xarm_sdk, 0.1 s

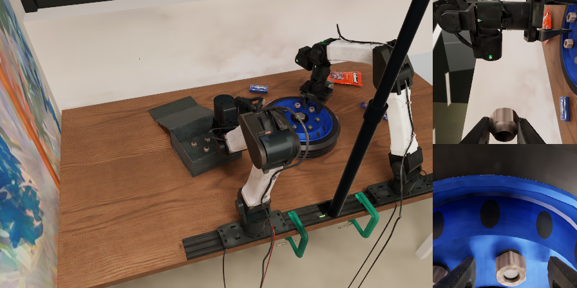R 385 -133 93, -2 -1 -100, -83 -56 2, 52. L 312 123 228, 50 -87 -2, -4 0 -100, 20. Camera -487 511 912, 68 -21 -70, -29 -96 0
right.set_servo_cartesian([384.8, -133.2, 93.2, 178.6, 0.2, -55.8])
right.set_gripper_position(458)
left.set_servo_cartesian([312.4, 123.0, 228.2, -91.1, -1.9, -150.1])
left.set_gripper_position(175)

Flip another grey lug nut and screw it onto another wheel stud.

right.set_servo_cartesian([382.3, -132.3, 119.8, 188.9, 0.6, -51.5])
right.set_gripper_position(463)
left.set_servo_cartesian([294.1, 97.9, 231.9, -90.6, -1.0, -154.7])
left.set_gripper_position(120)
